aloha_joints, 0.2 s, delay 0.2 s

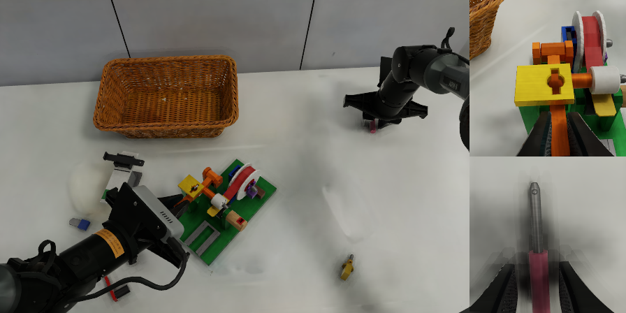R joints -2 128 -89 -2 44 13, 469 -335 18, 19 -5 -98, -27 -96 -1, 25. L joints -31 89 -13 18 -44 -8, 256 86 120, 62 -63 -46, -72 -70 -1, 10. Camera -1 15 684, 52 -4 -85, -9 -100 0
[-0.534, 1.557, -0.222, 0.318, -0.777, -0.132, 0.10, -0.033, 2.226, -1.558, -0.036, 0.773, 0.229, 0.25]

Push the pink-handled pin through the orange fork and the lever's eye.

[-0.534, 1.557, -0.222, 0.318, -0.777, -0.132, 0.00, -0.033, 2.226, -1.553, -0.036, 0.772, 0.227, 0.25]
